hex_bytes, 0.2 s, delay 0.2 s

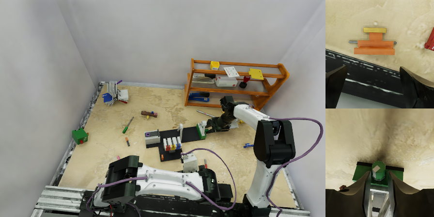R 273 785 462, -20 97 12, 17 16 -97, 28. L 115 727 153, -11 87 49, 97 0 22, 88. Camera 819, 1 79 62, 100 -2 0

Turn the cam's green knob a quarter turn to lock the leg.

7FC8037FE800800800AB5800800800800800800000
